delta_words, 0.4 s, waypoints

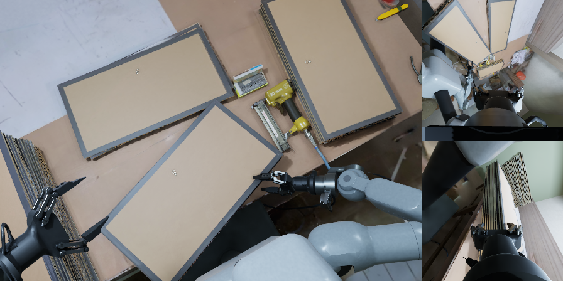R 163 1290 162, -89 45 6, -41 -85 34, 89. L -215 720 62, 59 52 62, -39 -49 78, 89. Camera 1363, 0 97 23, 100 0 0

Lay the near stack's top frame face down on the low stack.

R left 1 down 13 near 1 tipaway 0 L right 0 tipaway 0
